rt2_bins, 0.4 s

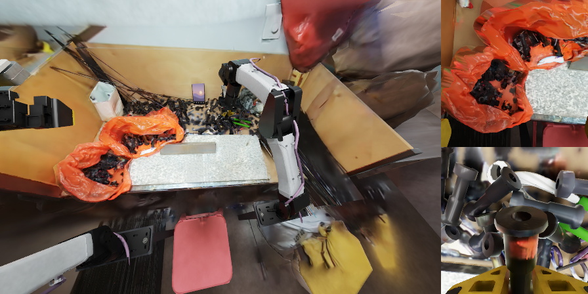R 486 -166 85, 10 5 -99, -3 -100 -5, 16. L 274 342 308, 46 0 -89, 1 -100 0, 94. Camera 8 -6 550, 51 -16 -85, -18 -98 8

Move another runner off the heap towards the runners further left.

0 143 163 128 139 110 122 255 128 128 128 128 128 128 0
